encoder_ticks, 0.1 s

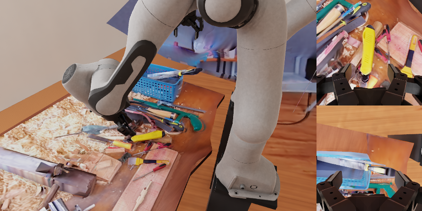R joints 0 -40 0 -155 0 113 45, 326 -227 300, -2 0 -100, -100 0 2, 85. L joints -7 12 14 -131 -21 115 121, 414 226 119, -38 -33 -86, -60 80 -5, 60. Camera 86 837 808, 25 -72 -65, -94 -33 0
2051,1593,2048,287,2049,3338,2565,85,1970,2187,2211,552,1808,3358,3426,60

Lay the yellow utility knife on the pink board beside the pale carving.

2051,1593,2048,287,2049,3338,2565,85,1979,2238,2202,590,1794,3327,3481,54
